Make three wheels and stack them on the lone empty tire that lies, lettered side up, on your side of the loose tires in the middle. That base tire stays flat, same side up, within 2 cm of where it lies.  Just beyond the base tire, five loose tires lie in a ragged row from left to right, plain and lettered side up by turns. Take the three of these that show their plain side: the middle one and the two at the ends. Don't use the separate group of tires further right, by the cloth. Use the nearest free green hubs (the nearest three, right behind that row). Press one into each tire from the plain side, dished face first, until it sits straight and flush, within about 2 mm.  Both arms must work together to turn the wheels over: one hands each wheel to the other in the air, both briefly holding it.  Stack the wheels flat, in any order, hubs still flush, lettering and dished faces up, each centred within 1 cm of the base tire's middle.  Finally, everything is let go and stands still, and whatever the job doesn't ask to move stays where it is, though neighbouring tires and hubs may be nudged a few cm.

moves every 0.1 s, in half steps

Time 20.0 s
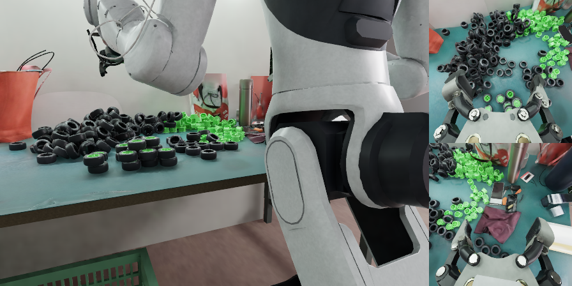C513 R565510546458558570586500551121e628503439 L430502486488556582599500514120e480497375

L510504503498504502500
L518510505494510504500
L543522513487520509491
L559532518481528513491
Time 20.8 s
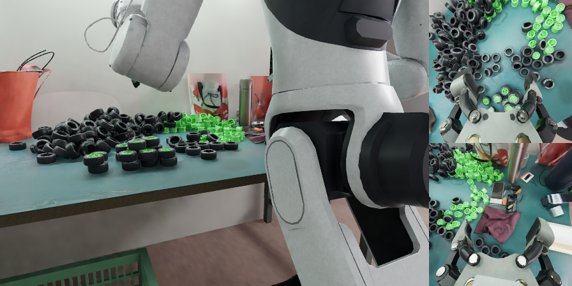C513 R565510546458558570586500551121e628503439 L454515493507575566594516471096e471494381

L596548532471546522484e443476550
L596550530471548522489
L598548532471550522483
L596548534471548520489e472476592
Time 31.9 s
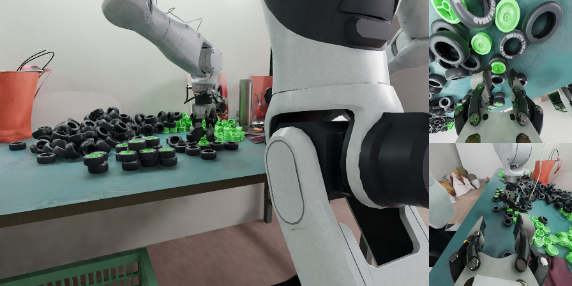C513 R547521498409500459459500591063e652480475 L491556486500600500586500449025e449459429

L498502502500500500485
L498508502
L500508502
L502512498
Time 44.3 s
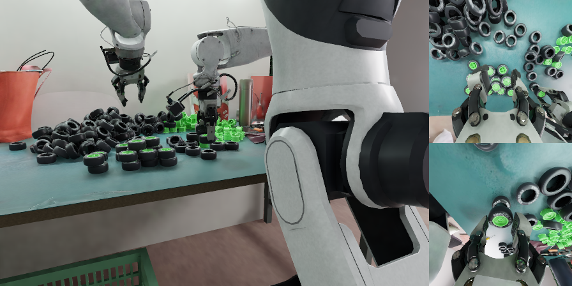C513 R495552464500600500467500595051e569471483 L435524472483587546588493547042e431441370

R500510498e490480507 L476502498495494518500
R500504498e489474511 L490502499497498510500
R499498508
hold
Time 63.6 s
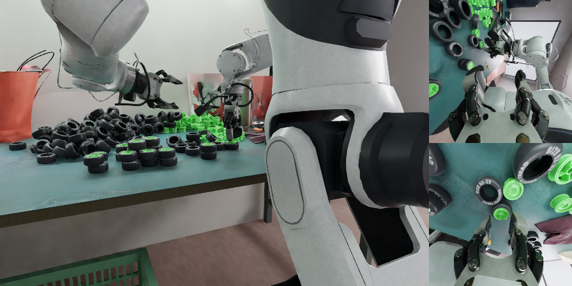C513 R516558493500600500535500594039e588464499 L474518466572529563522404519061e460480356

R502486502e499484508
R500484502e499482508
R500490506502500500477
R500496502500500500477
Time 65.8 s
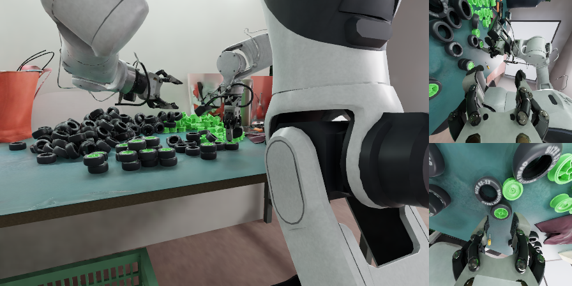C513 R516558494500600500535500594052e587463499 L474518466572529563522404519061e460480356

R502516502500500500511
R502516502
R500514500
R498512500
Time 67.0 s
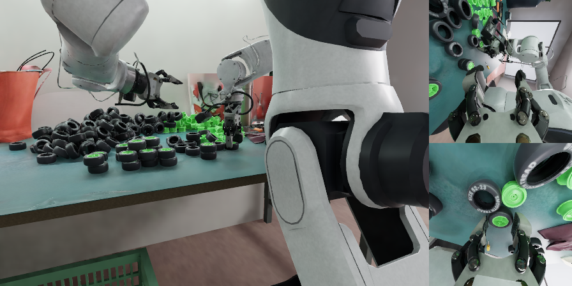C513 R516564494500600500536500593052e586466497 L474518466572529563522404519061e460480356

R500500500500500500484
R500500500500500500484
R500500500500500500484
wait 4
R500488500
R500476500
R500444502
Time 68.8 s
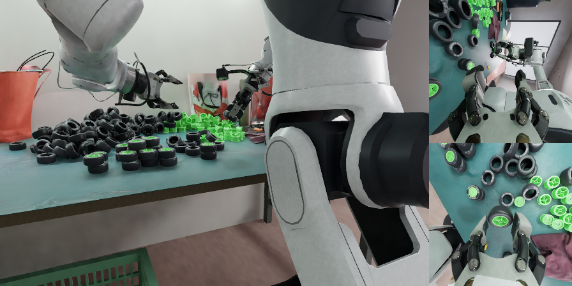C513 R514537489441580491505515599052e625462502 L474518466572529563521404519061e458478357

R505466488496480556490 L516502507502504496500e491498511
R507468489496482554490 L537506518506510494500
R507470489498482554490 L556504526509516489500
R508474493498480554490 L581506537511520483500
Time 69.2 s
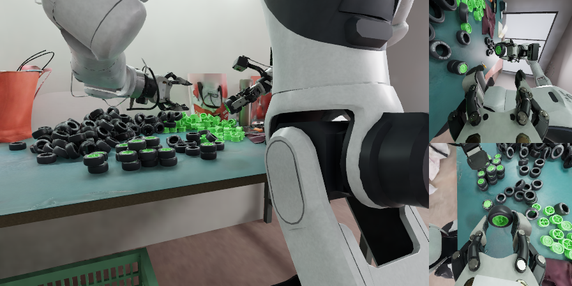C513 R513529486415548477482514597051e638465496 L484519470579521558517402513061e459482362

R510476493497480552490 L591506544513522479500
R508478495497482550490e505534478 L591506544513522479500
R506478494497484548490e491540481 L583506543511522483500e511528577
R502480496497488540490 L566506534509518487500e502514566
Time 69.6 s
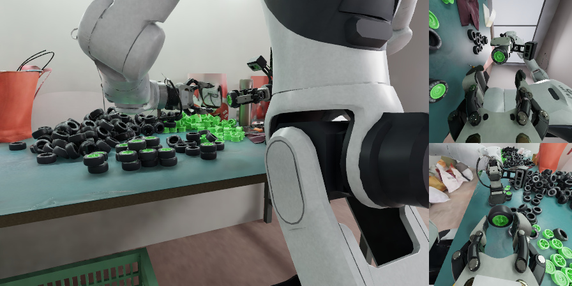C513 R514523484408514464464505593051e638470493 L501520477588506546505400503061e463489376

R500486496498488532490 L552504527507514489500
R498490500499492520490 L533504518505508492500
R498494502499496512490 L521500515504506494500
R500496502500498506490 L509500507e487494513
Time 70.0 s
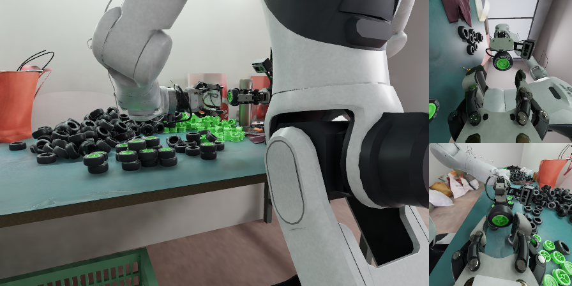C513 R514521483409501459459501591051e635473492 L508520480591500541500400500061e464491383

L502498506e484490505
hold
hold
hold
hold
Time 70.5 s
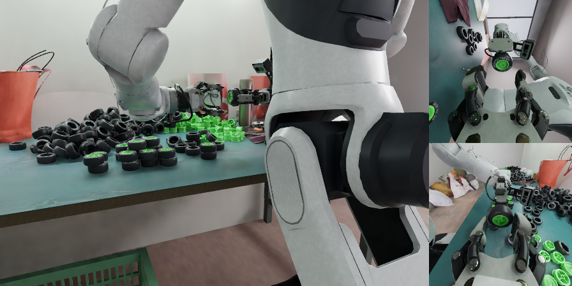C513 R514521483409501459459500591051e634474492 L508521480591500541500400500061e462490384

hold
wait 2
L504498502
L508496505
L519494511
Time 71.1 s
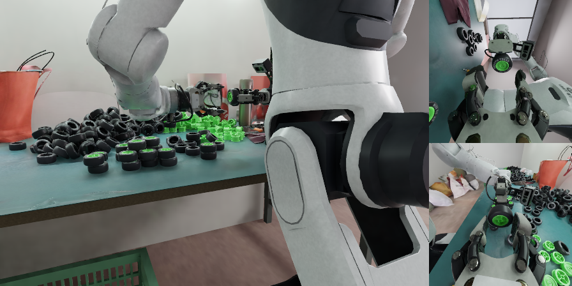C513 R514521483409501459459500591051e634474492 L508520481591500541500400500061e462490384

L525494514e491496509
L525494512e489494509
L520498507
L516498505
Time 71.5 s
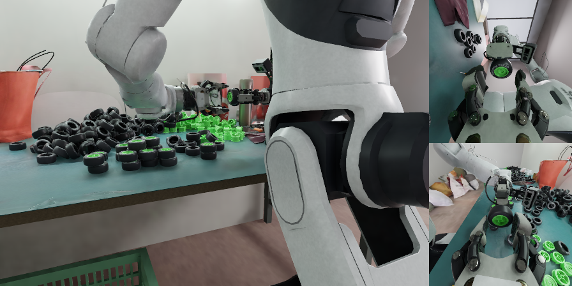C513 R514521483409501459459500591051e634474492 L512520484591500541500400500061e461490385

L516498505
L516498507
L518498507
L516498507e494496504
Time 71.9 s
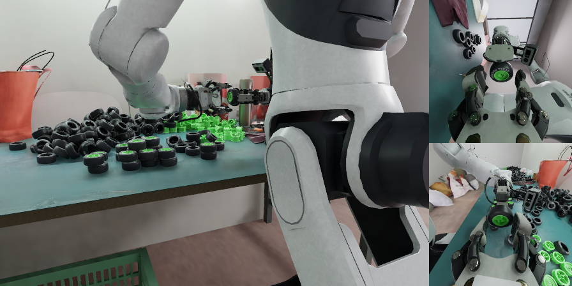C513 R514520483409501459459500591051e634474492 L515520485591500541500400500061e462490386

L512498503e490494503
L506498500
hold
L502498500500500500474
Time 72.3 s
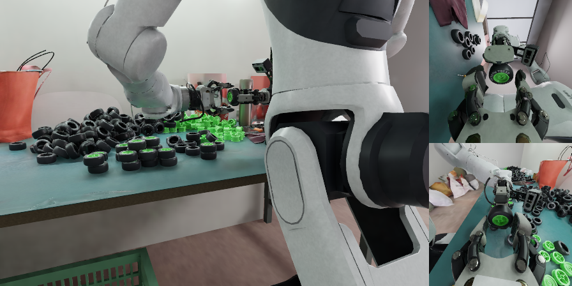C513 R514521483409501459459500591051e634474492 L516520485591500541500400500057e461489387

L500498500500500500474
L500498500500500500483
L502500500500500500485
L502500500500500500485
L500500500500500500485
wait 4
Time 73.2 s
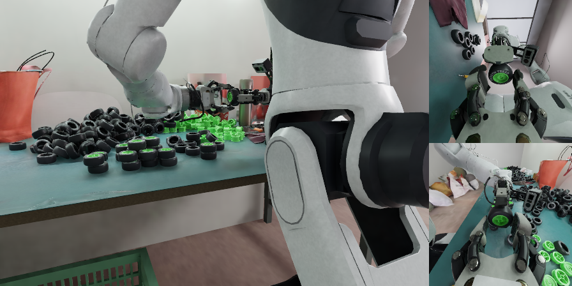C513 R514521483409501459459500591051e634474492 L516520485591500541500400500051e461489387

R500498500500502500514
R500498500500500500512
R500500500500500500509
hold
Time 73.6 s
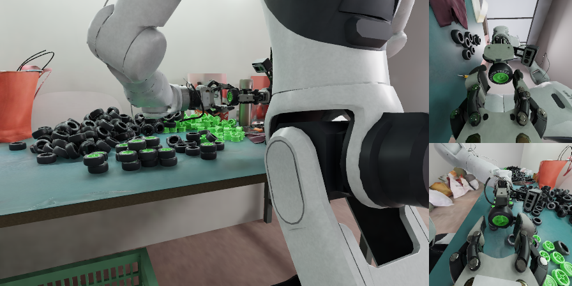C513 R514520483409501459459500591062e635473492 L516519485591500541500400500051e461489387

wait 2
R510500503 L494502494500502504490
R521500509 L485504491499502508490
R544502523495506492500 L477508485495506522490
R561502536491514485500 L475512482494508534490
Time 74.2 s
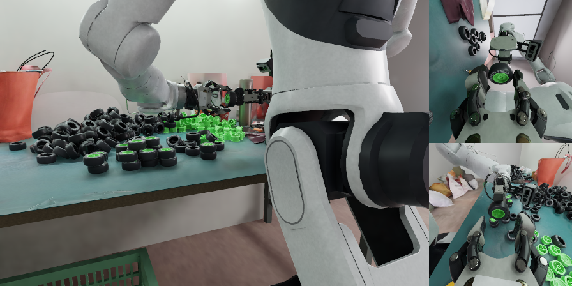C513 R520521487408503462462504592062e639471492 L513522483592511538511401503051e457487385

R557502544486526471500 L473512482495512546490
R545502541481532461500 L476514477493514553490
R536496536479534459495 L477512479494514555490
R532496534479536459495 L479512479494516557490
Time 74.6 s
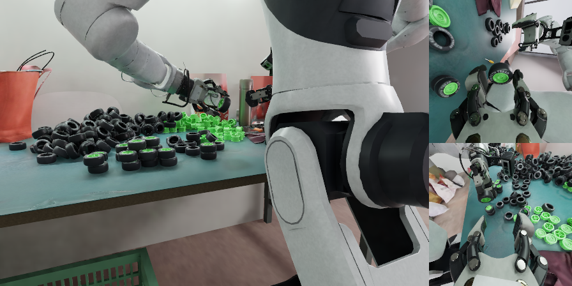C513 R528523495405523480485522597061e651463489 L509526478586543529543410506051e449480384

R530494532481534459494 L479512479494516557490
R528494532481534459500 L479510479494516555490
R528492534481534459500 L478512477493518553490
R528492532479534461500 L481512479494518555490
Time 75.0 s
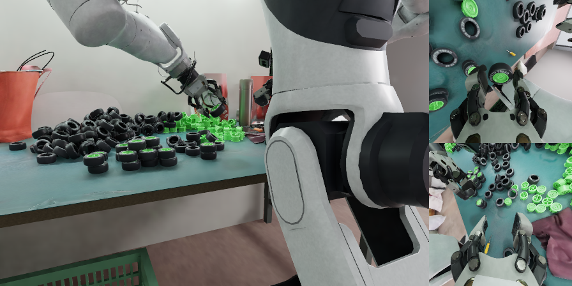C513 R536524503416554501525536590055e658456487 L503531473560578515579439504051e443473388

R526492532479534461495e504492500 L481514479494516555490
R526494532481534459495e492500507 L481514479494516555490
R524494530481534461494 L481518479492516555490
R520494529479534461500 L485520481491518553490
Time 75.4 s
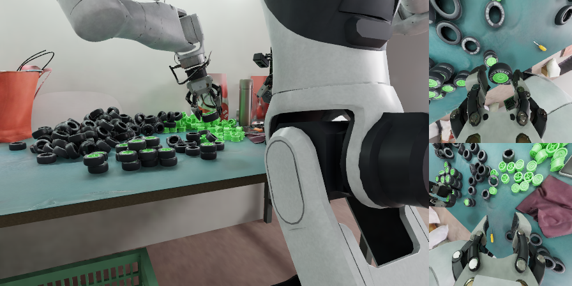C513 R543525510439579511559535573049e656454489 L497536468525597505597476497051e442470397

R520492533479534461495 L487528483493516549490e497472572
R520492537481534461500 L487536483493514545490e499470574
R523494539481534459500 L489542491496510528490
R520494537481534459500 L498544498499506508490
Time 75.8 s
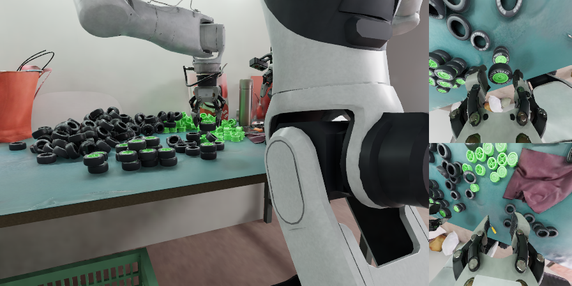C513 R549524517469595510584522550045e645452497 L495543466501600501599499490051e442467408

R520496535482532463495 L496534500
R520498533484530465495 L498524498e497486514
R518500529486526469500 L500512500e493478520
R527496540494524468500e414362538 L492502505
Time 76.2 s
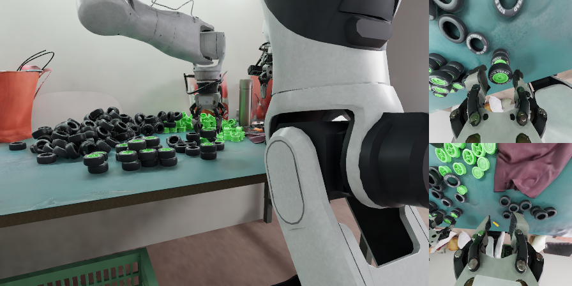C513 R552525520491600499595508530041e632439506 L495547465501600500599499489051e442465410

R525492542500516476500e439410518 L494498502
R514494527501508486500 L496500502
R505498508500504494500 Le495486510
Le495486510
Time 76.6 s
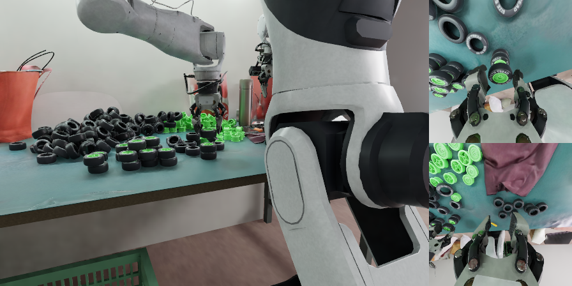C513 R554524524500600500597500524041e624429508 L495547465501600500599499489051e442464411

L494498502
hold
hold
hold
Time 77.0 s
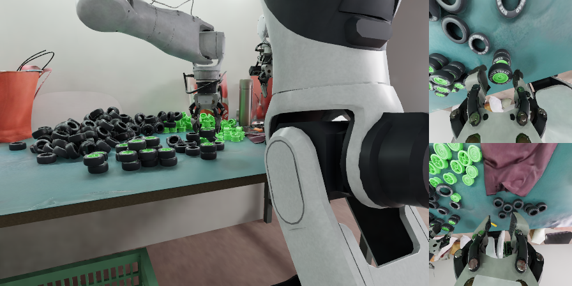C513 R555524525500600500597500524041e624429508 L495547466501600500599500489051e441464411

hold
hold
hold
hold
L500504498
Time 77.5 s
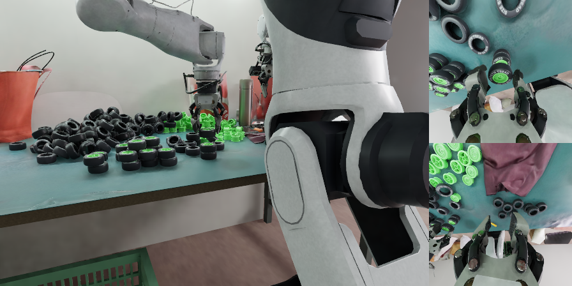C513 R555524525500600500597500524041e624429508 L495547466501600501599500489051e441463411

L502506498
L504514496
L506518496
L506516496e503494514
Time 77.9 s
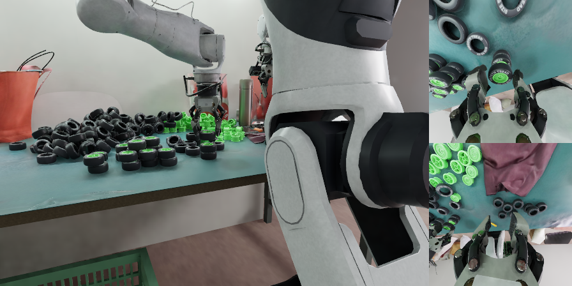C513 R555524525500600500597500524041e624429508 L495549465501600500599499490051e442464411

L504514498e501492514
L500514502
L502514500
L504512498
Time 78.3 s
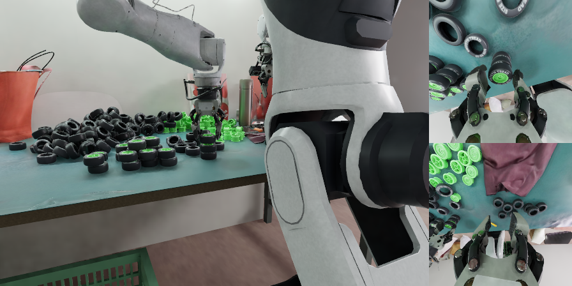C513 R555524525500600500597500524041e624429508 L495552465500600501599500490051e442463412

L504508498
L504504500
L504502500498500500514
L504502500498500500513
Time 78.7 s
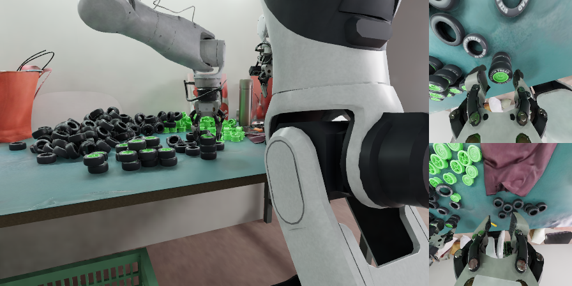C513 R555524525500600500597500524041e624429508 L495552465500600500599500490057e442464413

L504502498500500500510
hold
hold
hold
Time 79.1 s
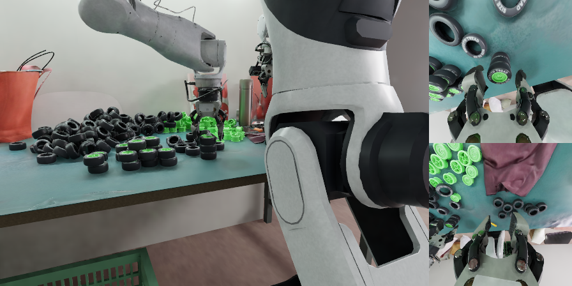C513 R555524525500600500597500524041e623429508 L496552465500600500599500490063e442464413

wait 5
R490504495 L500490500
R479510491500498500500 L500478500
R455520479 L496450504502498494500
R436530468498496500500 L492428507505494488500
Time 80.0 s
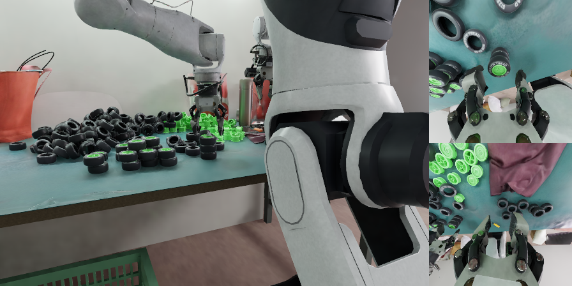C513 R548527522500600500597500525041e617429509 L495546464503600500600497491063e440461409

R415538458498492500500 L479430509512482471500
R405542454 L472442506515474455500
R396544449500494500500e389520489 L462458503517470453494
R399546453500492498500 L464464502517470453494
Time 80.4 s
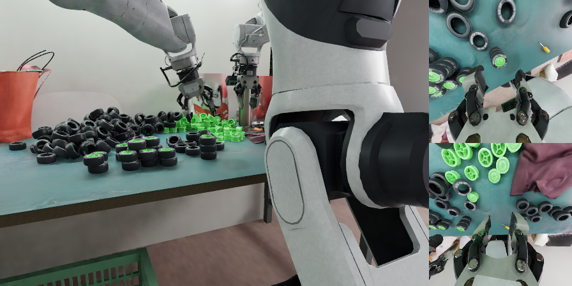C513 R529535513500600500596500528041e598433508 L491535465533593514594466506059e433455391

R401546452500492500500 L464468498515470453493
R401546450 L458470499515470453500
R411552456500496500500 L458472499515470453495
R423560461e409536450 L456472501515468453500
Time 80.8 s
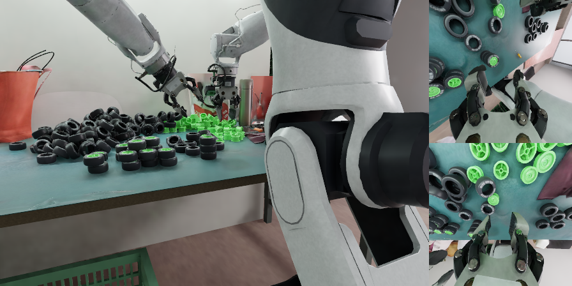C513 R510544504500600500595500532041e579442501 L485527466559573533573434517053e432448375

R461562479e437528462 L458474499513470453494
R488558495 L458474499513470453500
R502542504 L460476499513472455495
R502528498 L462480499511474459500
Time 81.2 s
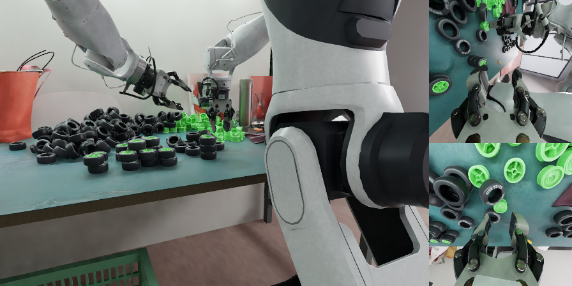C513 R507554502500600500595500532041e571446496 L478520466572546553541411520047e432445369

R502512500 L468484498510478467500
R502506500e490488495 L476488496506482474500
Re486482495 L484494497505490482500
R500498506 L490498499503494490500
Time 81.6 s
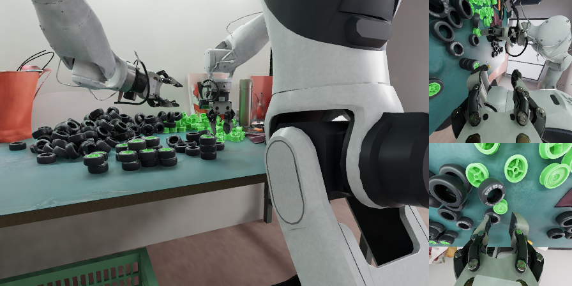C513 R507555502500600500595500532041e570446495 L474518466572531562524405519046e433445368

R500498504 L496498502502496496500
hold
hold
hold
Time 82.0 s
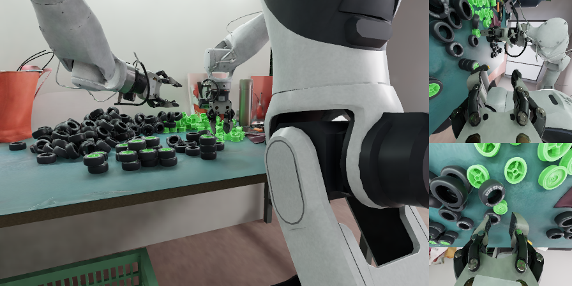C513 R506555502500600500595500532041e569445495 L474518466571530563523405519046e433446368

hold
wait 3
R500504500
R500510500
R498520500
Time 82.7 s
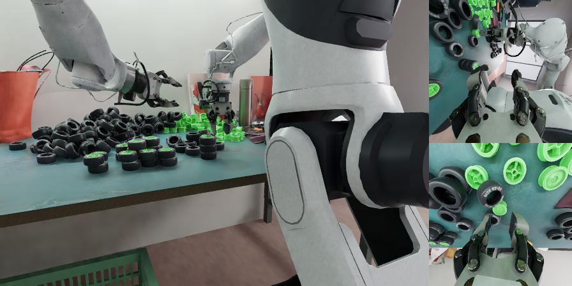C513 R507556503500600500595500532041e569446495 L474518466571530563522404519046e433446368

R498524496
R498522494
R500518496
R500516498e487504489
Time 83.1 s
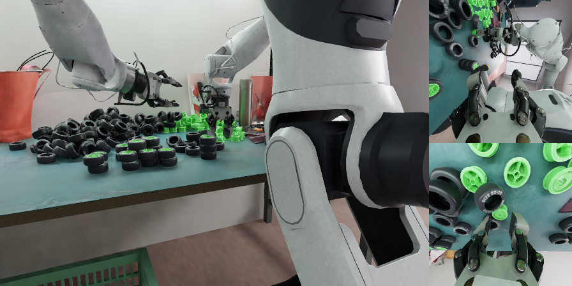C513 R507560502500600500595500532041e568449493 L474518466571530563522404519046e433446368

R500516498e487502489
R498514502
R498514500
R498512494
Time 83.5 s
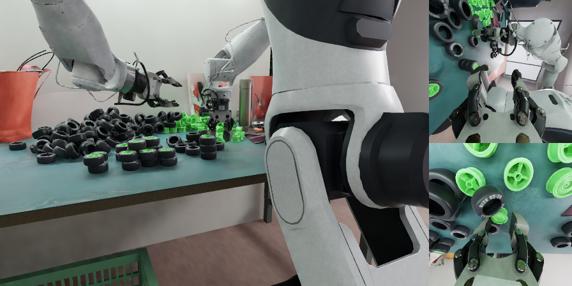C513 R507563503500600500595500532041e567450492 L474518466571530563522404519046e433446368

R498506496
hold
R500500498498498500477
R500500498498498500477
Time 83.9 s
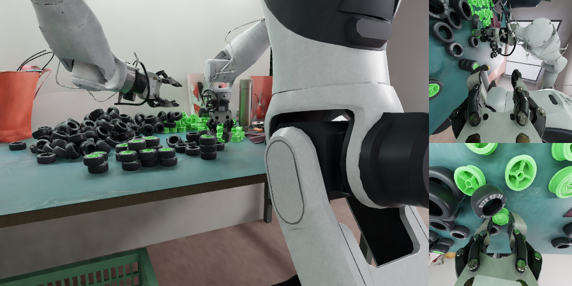C513 R507564502500600499595500532032e566450491 L474518466571530563522404519046e433446368

R498500500500500500486
R498500500500500500487
R500500498500500500487
R500500498500500500487
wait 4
R500488500
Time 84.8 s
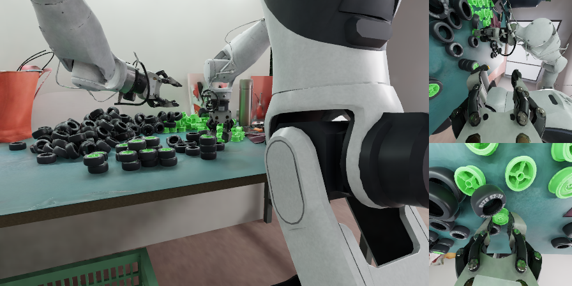C513 R506563502500600499595500532031e566449492 L474518466571530563522404519046e433446368

R500476500
R500446502500498502490
R500424504
R500420500509484521490
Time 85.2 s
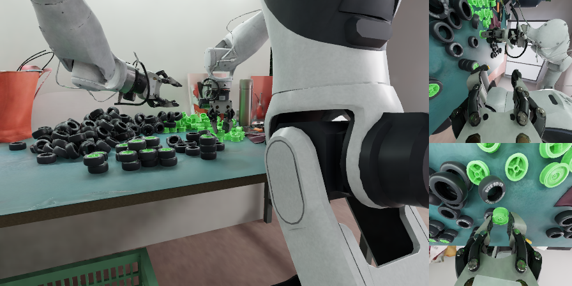C513 R506553502497600501594502535031e571442496 L474518466571530563522404519046e433446368

R503430492519470539490
R517446479517464543490
R515460477517464545490
R517470479517464543490
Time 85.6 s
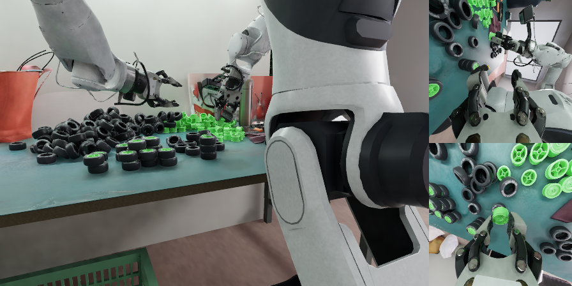C513 R506542499464593510577524559031e587432505 L474518466571530563522404519046e433446368

R521474481519464541490
R519476483519466543490
R521478481517466543490
R523478480517466541490
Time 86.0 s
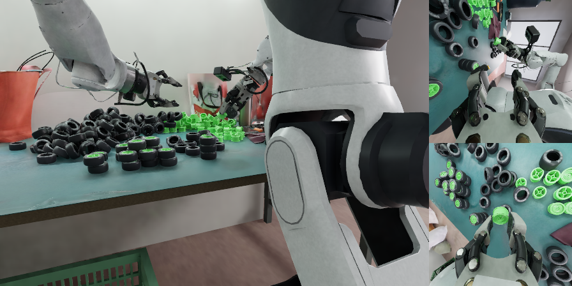C513 R508536495433574508548535580031e600430508 L474518466571530563522404519046e433446368

R523478482519466541490
R521480485519466541490 L510502503502502498500
R521482485519466541490e542530503 L518502507502506496500
R521482485519468541490e538536501 L539506515505512490500
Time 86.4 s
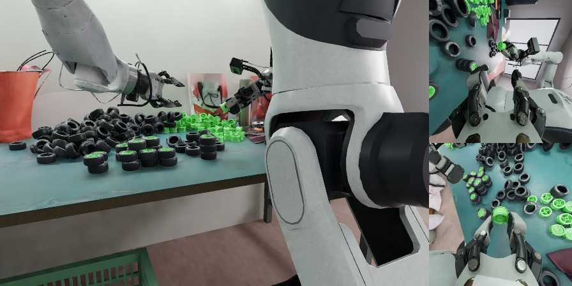C513 R510530490412548496513532594031e607434509 L477518467574527562520404517046e433449369

R519482489517468543490 L554506527507514487500
R519484487517466541490 L576508535511518483500
R519486489519468541490 L589508540513524481500
R517484487519470539490 L589510540513524481500
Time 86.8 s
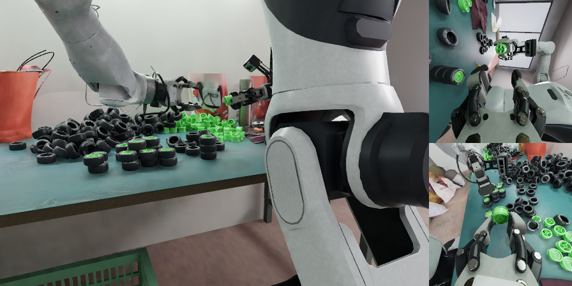C513 R513524487405520477480518596031e610441509 L492519473585513552510401508046e437462378

R515486487516470537490 L579508539513520483500
R511488489514474531490e496540494 L562508532509516485500
R509494491512480523490e498536494 L550506527507512487500e535550540
R504494498507488518490 L531504518506508494500e526534524
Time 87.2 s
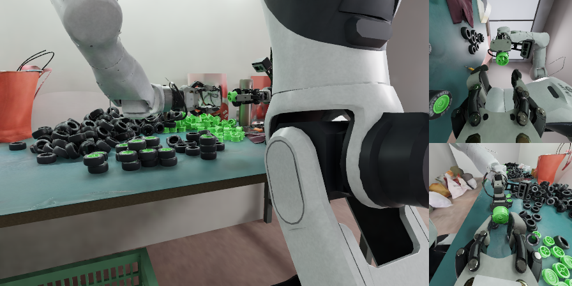C513 R515521484408503462462503592031e609447508 L505520479590501543501400501046e443473388

R502498500505492510490 L521502511504504496500
R500500498502496504490 L508502505
L504502502
hold
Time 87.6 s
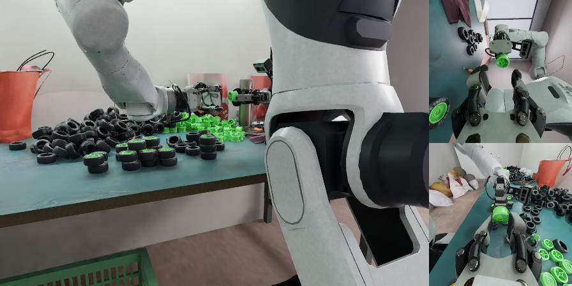C513 R515521484409501459459500591031e608449508 L506521480591499542500400500046e445475390

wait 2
L504498504
L511496507
L519494513
L525492516
L525492514
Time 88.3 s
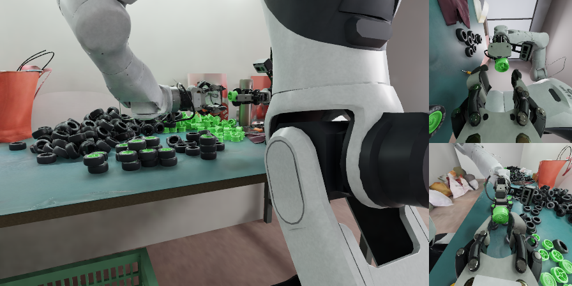C513 R515521484409501459459500591031e608449508 L510520482591500542500400500046e445476391

L521494511
L518498507
L516498507
L516498507
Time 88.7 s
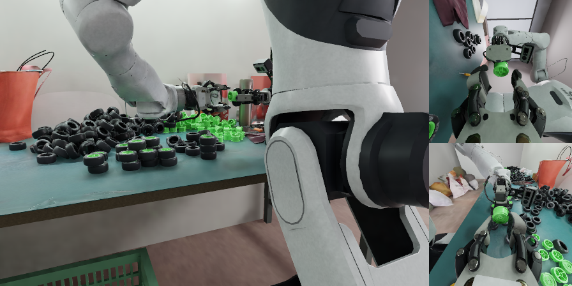C513 R515521484409501459459500591031e608449508 L513519484591499542500400500046e446477392

L514498507
L514500505
L512500505
L508498503
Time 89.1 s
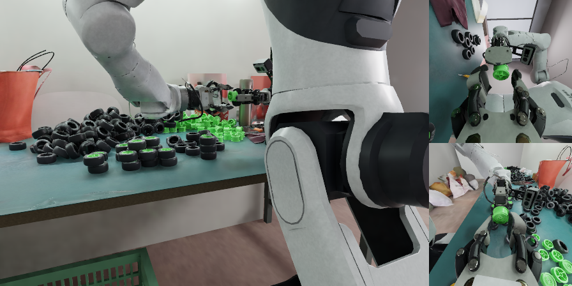C513 R515521484409501459459500591031e608449508 L515519485591499542499400500046e447477393

L504498502
L502500500500502500472
L502500500500502500472
L500500502500500500482
